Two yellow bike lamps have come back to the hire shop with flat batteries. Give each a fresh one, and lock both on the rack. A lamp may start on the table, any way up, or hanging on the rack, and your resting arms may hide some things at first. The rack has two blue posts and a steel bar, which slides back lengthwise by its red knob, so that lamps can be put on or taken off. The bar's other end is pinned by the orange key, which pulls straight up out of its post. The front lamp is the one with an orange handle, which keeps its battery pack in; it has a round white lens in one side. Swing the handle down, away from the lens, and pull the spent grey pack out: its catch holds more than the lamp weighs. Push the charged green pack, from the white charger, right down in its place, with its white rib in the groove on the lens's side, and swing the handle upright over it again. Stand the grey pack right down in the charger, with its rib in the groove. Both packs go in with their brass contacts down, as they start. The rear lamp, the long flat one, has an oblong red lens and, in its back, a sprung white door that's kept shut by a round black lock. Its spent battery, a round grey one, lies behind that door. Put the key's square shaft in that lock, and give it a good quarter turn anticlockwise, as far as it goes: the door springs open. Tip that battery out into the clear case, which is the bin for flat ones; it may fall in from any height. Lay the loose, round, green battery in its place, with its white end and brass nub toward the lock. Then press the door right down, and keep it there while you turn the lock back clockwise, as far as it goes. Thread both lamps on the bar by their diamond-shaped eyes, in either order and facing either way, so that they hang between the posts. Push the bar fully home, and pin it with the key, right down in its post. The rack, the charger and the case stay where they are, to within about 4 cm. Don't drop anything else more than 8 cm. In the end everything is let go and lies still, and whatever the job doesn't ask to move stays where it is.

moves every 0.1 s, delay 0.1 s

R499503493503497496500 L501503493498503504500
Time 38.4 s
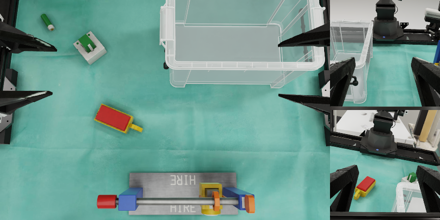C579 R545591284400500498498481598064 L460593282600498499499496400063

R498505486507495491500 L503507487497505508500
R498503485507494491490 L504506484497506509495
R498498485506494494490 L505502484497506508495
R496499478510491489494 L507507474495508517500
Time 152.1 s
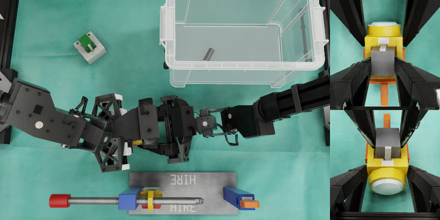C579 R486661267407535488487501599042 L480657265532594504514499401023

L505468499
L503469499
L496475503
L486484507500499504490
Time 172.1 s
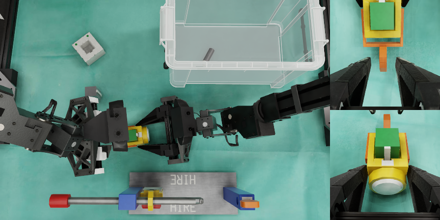C579 R487661266407535488487501599042 L469656263534594503514498401027

L494513500
L494508501
L493508501
L493507501501500502495
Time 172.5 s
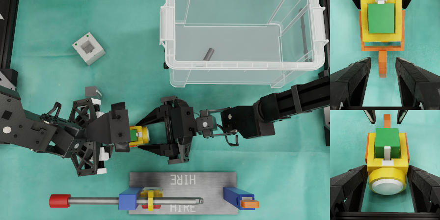C579 R487661266407535488487501599042 L469659263534594503513498401027

L495505501501500501495
L497503500500500501495
L498502500500500501495
L499501500500500501495
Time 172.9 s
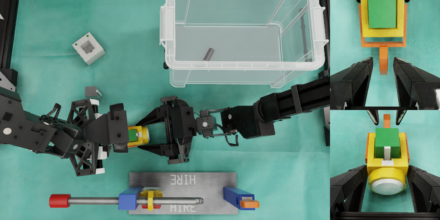C579 R487661266407535488487501599042 L468660263533594503514499401020

L499501501500500500495
L500500500500500500495
L500500501500500500495
L501499501500500500495
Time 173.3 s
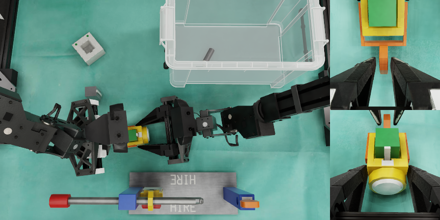C579 R487661266407535488487501599042 L467660263533594503514499401015

L500499500500500500495
L501499500500500499495
L501499501500500500495
L501499501500500500495
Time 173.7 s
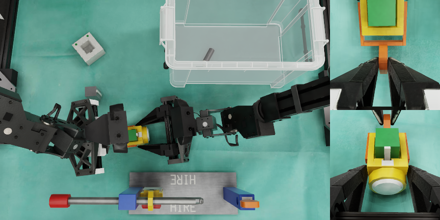C579 R487661266407535488487501599042 L467660263532595503513499401009

L501499501500500500495
L500499500500500500495
L502493500500500500508
L504486500
L508480501
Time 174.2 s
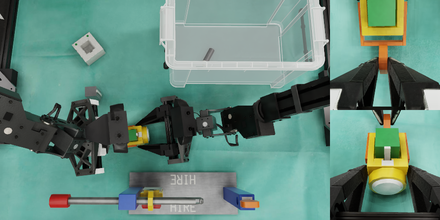C579 R486661266407535488487501599042 L467660263532595503513499401008

L512476500
L517476501
L521476502499499497500
L525477502499499497500
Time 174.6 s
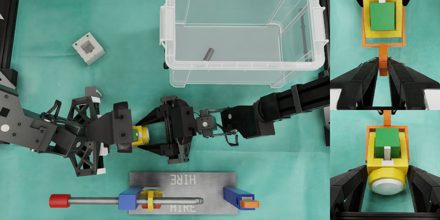C579 R487661266407535488487501599042 L470654263530595504512500401009

L528479502499499497500
L529484503499499497500
L529489503
L529494503
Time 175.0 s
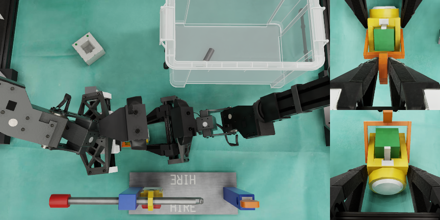C579 R487661266407535488487501599042 L477649264531595504513500401009

L528498503
L526500502
L522503502
L515501500
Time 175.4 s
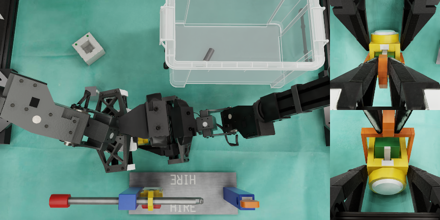C579 R487661266407535487487501599042 L485649265532595503513499401009

L511500501
L507499500
L506499500
L506499500
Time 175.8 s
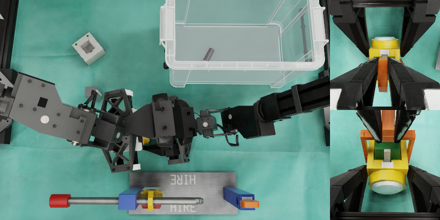C579 R487661266407535487487501599042 L487649265532595503513499401009

L506499500
L505499500500500499516
L504499500500499499516
L504498501500499499511
L502498501
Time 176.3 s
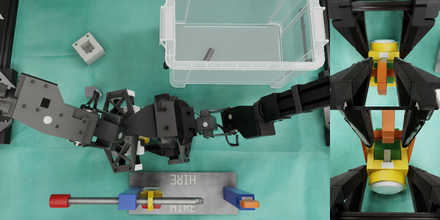C579 R487661266407535487487501599042 L488649265532595503513499401023

hold
hold
hold
hold
hold
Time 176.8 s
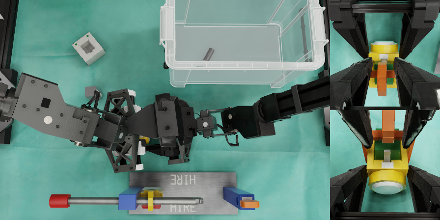C579 R487661266407535487487501599042 L488649265532595504513499401023

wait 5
L496491499
L492483500
L487467501499500498500
L484455500499501497500
L472458512500503500510
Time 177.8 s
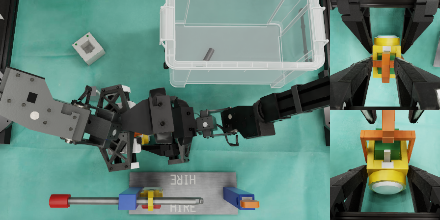C579 R487661266407535487487501599042 L485640266534594504514499401023

L462467525500505503510
R500490501 L453495538500504511513
R500481500 L450519543499503518509
R503459499499499504490 L449534542498499522509
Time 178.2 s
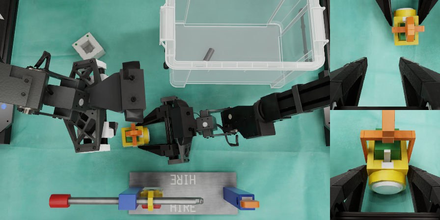C579 R487661266408537488487501599042 L472634277525597502508500400039

R506438498498499508490 L449537539496497522505
R513427495499496512490 L458535530496496517500
R520425492499494513490 L467534523496495513500
R527433489500489513490 L479530510498497508500
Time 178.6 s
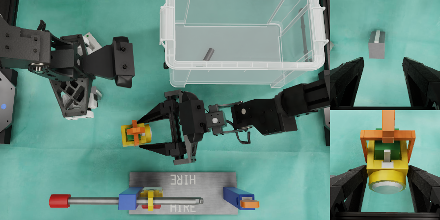C579 R491641265406529484483501599042 L458645290506600500513499401043

R532439487500485513490 L488527503499499504500
R536452486502477511490 L493519499
R539461485504471509490 L494512498
R539476486508464504490 L494508498499501503500
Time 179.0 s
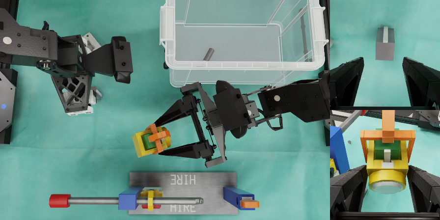C579 R500626261408519465464499593042 L457650291504600499515499401043

R540488484512460500490 L494506498499501503500
R537501486517458495490 L494505498
R532506486521457493490 L495505498
R527513490525460490490 L497503499
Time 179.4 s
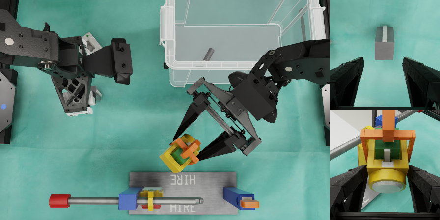C579 R512624258433529432427491568042 L456651291503600499514498401043

R523518492527463489490 L498502499
R519528494529466487490
R518534494530467486490
R514540491526472486490
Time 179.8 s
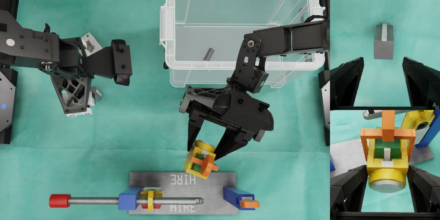C579 R519630256471560426405489528042 L455651291502600498514498401043

R511542488521476487490
R507532480507484491490
R503520473495491495490
R500509470488497498490
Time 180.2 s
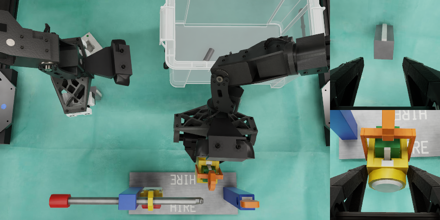C579 R522644251500576435400501501042 L455651291502600498514498401043

R499503469485499500490
R497501473486499500490
R496501478489499500490
R498500485493499500490
